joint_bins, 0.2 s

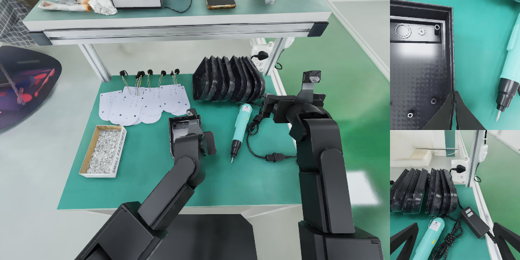R joints 2 5 -2 -112 -4 0 43, 555 -231 190, 92 -1 -39, 0 -100 1, 99. L joints 4 0 -40 98 14 43 -63, 473 3 52, 48 -22 -85, 3 -96 27, 3. Torso joints 0. Base. Camera 218 24 581, 50 1 -87, 0 -100 -1

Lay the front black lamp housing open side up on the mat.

128 128 128 128 128 128 128 253 126 129 126 123 127 129 135 0 128 128 128 128
